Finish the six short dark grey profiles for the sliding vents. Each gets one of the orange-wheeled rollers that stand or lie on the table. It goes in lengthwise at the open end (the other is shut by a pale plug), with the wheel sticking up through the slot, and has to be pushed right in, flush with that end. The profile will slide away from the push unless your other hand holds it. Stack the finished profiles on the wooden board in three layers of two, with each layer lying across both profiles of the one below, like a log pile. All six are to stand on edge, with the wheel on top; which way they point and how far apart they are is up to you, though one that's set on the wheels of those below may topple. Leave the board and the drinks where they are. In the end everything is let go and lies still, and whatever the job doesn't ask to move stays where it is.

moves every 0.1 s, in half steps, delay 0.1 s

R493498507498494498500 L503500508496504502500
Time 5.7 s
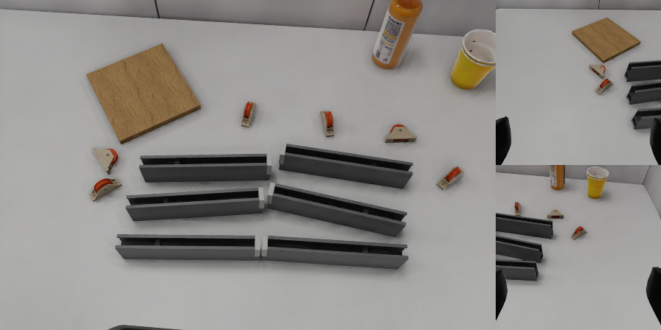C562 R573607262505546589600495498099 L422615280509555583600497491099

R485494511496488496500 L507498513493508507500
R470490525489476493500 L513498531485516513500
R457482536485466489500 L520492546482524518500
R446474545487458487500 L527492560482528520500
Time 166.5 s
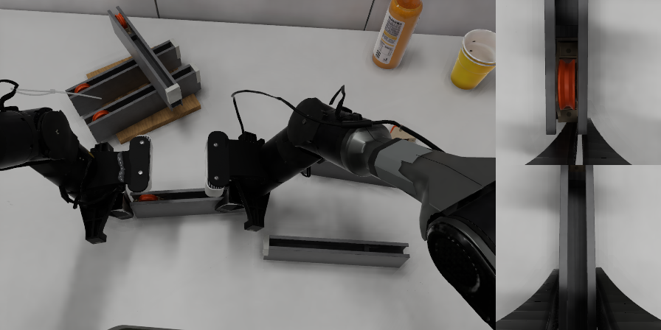C562 R489663319444583495493502600021 L455667315526597500508498400003

R489500491 L529492505
R489500491 L516494503
R489500491 L504494502
R489500491 L498494502
R489500491 L498494502
R491500493 L494494501
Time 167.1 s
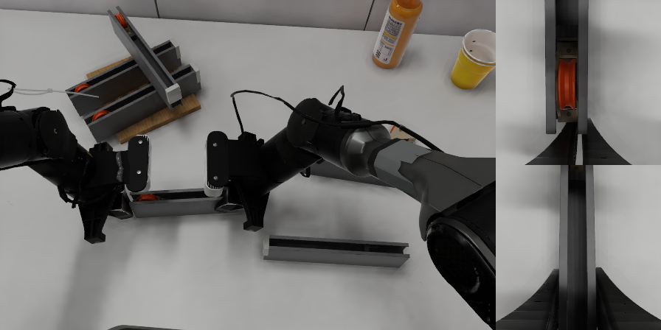C562 R489663319444583495494502600021 L455667315527596500507498400003

R493500493 L492492501
R497500494 L490492501
L488492503
L486492503
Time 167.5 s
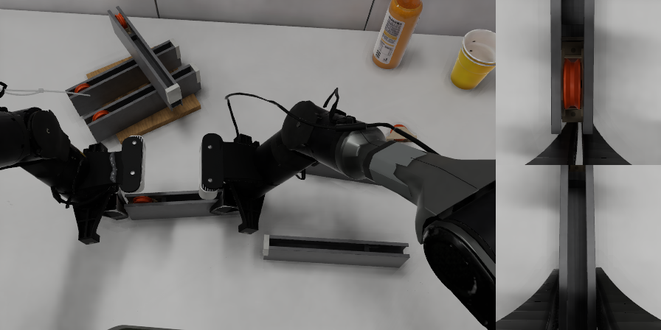C562 R487663318444583495494502600021 L453667315527596501507498400003

R506502501 L486494501
R508502503 L490494499
R508502503 L494496499
R508502503 L498496498
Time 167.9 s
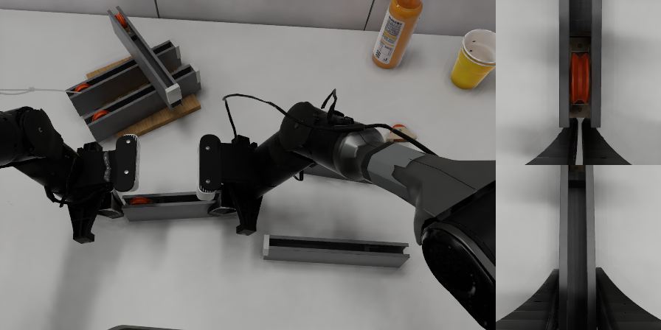C562 R487663318444583494493502600021 L452667316528596501507499400003

R508502503 L498496500
R508502503 L498496500
R508502503 L498496500
R506502501 L498496500
R506502501 L498496500
R506502501 L500496500
R504500502
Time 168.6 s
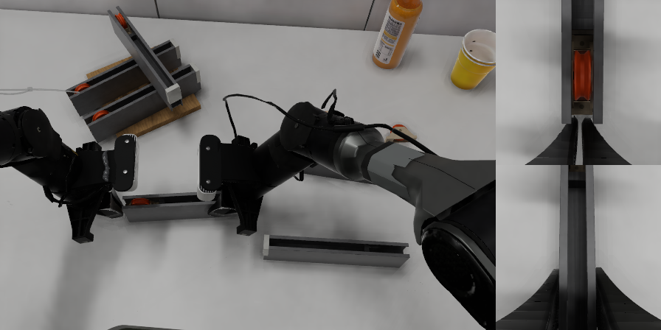C562 R487663318444583494493503600021 L452667316528596502508499400003

R504500502
hold
hold
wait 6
R500500500500500500518 L500500500500500500540
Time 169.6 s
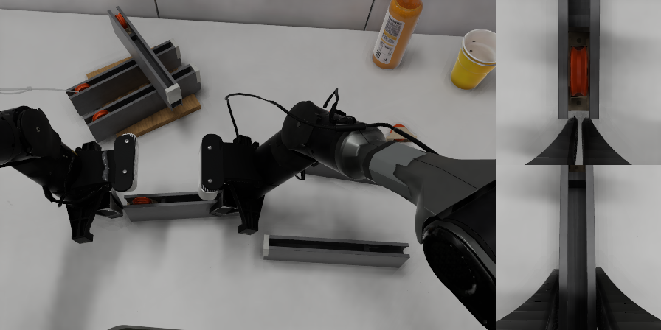C562 R487663318444583494493503600021 L452666316528596501508499400003

R500500500500500500518 L500500500500500500540
R500500500500500500515 L500500500500500500535
L500500500500500500516
L500500500500500500506
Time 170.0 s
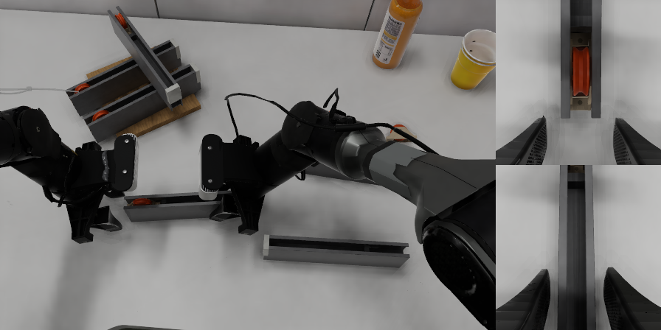C562 R487663318444583494493503600037 L452666316528596501508499400049

hold
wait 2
R514486501 L510500501500500498500
R530472501 L522498502501500494500
R546452502 L539498505501500488500
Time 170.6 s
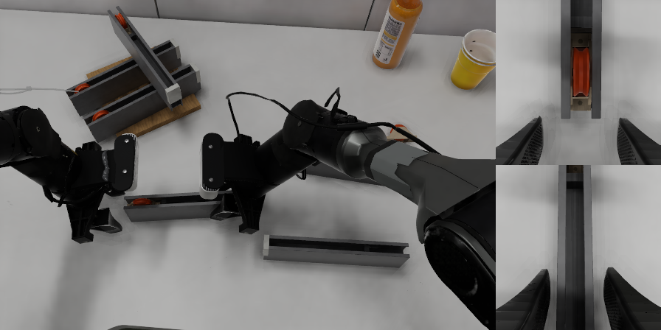C562 R488662318443582494493503600037 L452666316529596501508499400052

R556442499 L553500505503502486500
R556442497498502498500 L557500507503502484500
R544434496496508496500 L567502510502502482500
R532430497493516495500 L575502513504500480500
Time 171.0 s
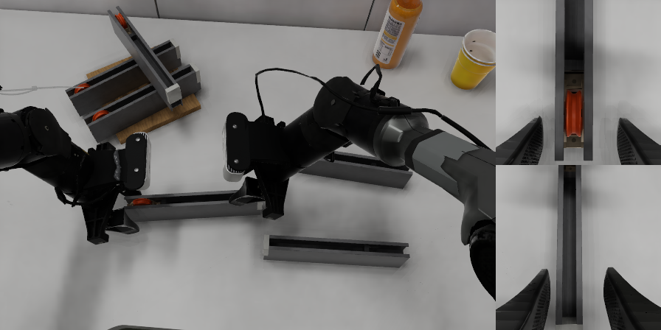C562 R496652320443582496494501600037 L460665315537593501508498400052

R520446496493514495500 L561504513505500484500
R523462512493524495500 L563504512505500484500
R530478525493534493500 L570504514504500482500
R540490539491544491500 L563504512505500484500
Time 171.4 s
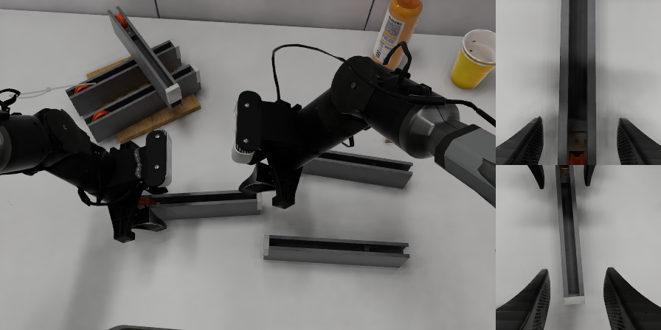C562 R500643320445583498503504600037 L470665316546589502508498400052

R545494548493548489500 L551504511505500488500
R549498552493550489500 L529504509503500494500
R549498556495552488500 L515504507
R549498556495554488500 L505506506
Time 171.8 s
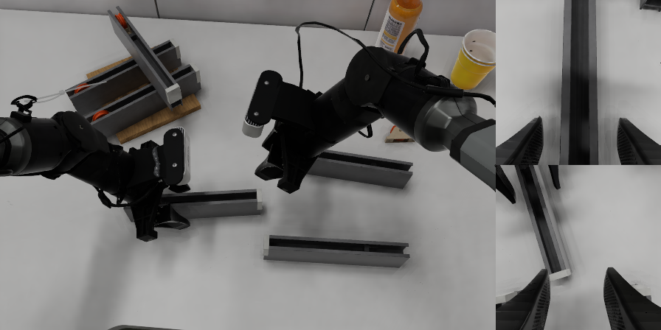C562 R506643326451587506527509596037 L477665317552585503508499400052

R549496556495554488500 L503506506
R549498556495554488500 L503506506
R549500558495554488500 L502506504
R549504556493552489493 L502506504
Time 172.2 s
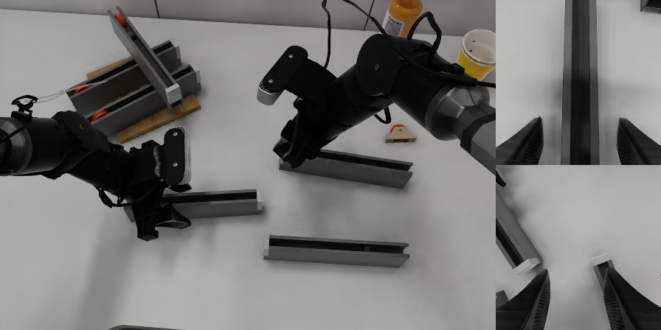C562 R514641334460590515554510584037 L478665317553585503508499400052

R549508554493552489493 L502506504
R551510550491552489495 L502506504
R550510548491552489500 L502506504
R552510547489552489500 L502506504
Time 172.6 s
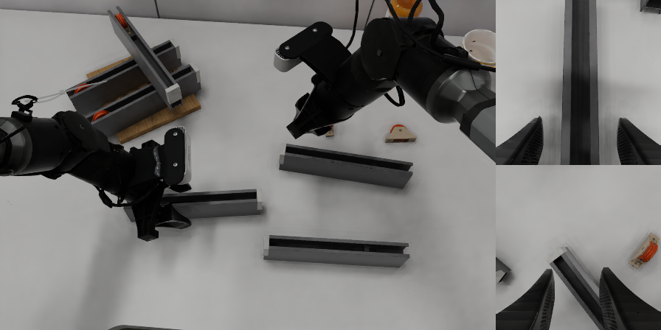C562 R521641343471593522575508565031 L478665317553585503508499400052

R552510547491552489500 L500506504
R552512545491552489500 L500506504
R550512546491550489500 L500504504
R539530537491544489500 L500502504
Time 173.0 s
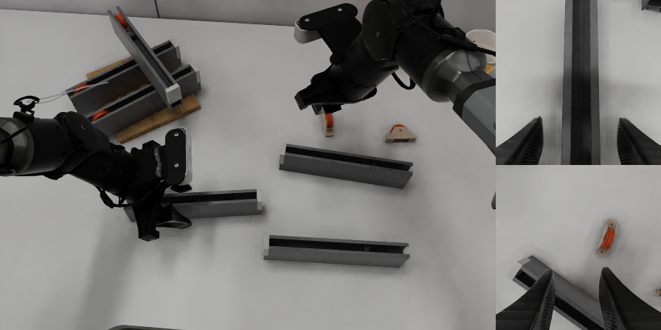C562 R529642350483595524591506542031 L478665317552585503508499400052

R530550525491540491500
R517544513495526492500
R509546507497518494500
R503542506500512496500
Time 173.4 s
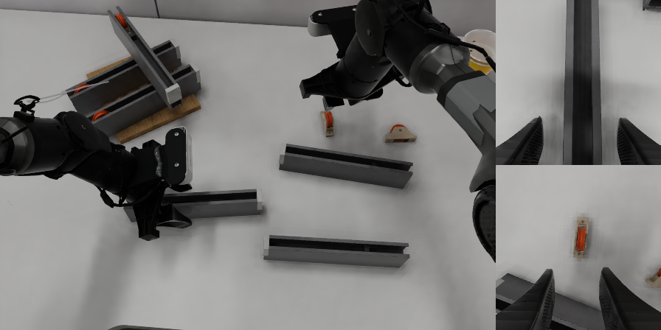C562 R534647354492597522597503523031 L478665318552585503508499400052

R501544506500510498500
R498544504500508498500
R498540502500506498500
R498530502
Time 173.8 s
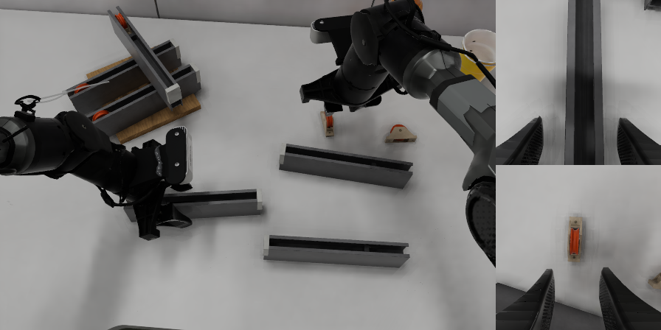C562 R535652354494597522598502518031 L478666318552585504508499400052

R496528502502504498500
R496528502502504498500
R494530503502504496500
R494532503500504496500
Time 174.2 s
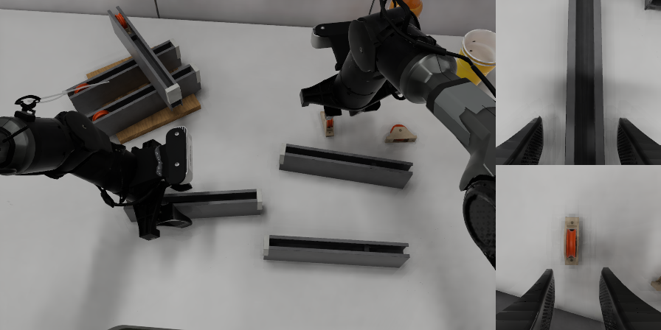C562 R535654354495597522599502515031 L478666318552585504508499400052

R494526501
R494520501
R494512503
R492512503
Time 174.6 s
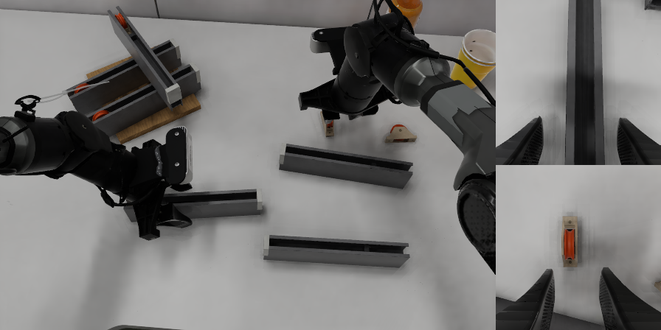C562 R535657354496598521599501513031 L478666318552585504508499400052

R492512503
R492512503
R494510503
R494510503
R494510503
R494510503
R492510503
R494510503
R494508501
R496508500
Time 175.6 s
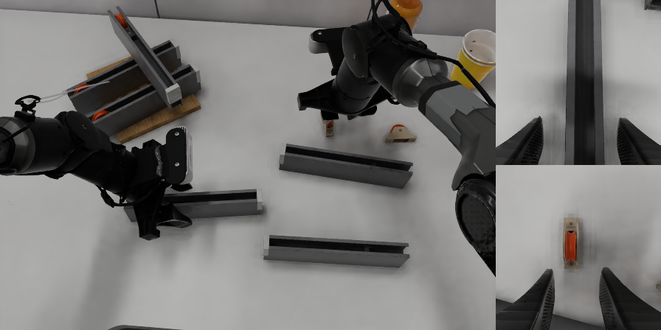C562 R535657355497598522599501513031 L478666318552585504508499400052

R496508500
R496508500
R496508500
R496508500
R496508500
R498504500
hold
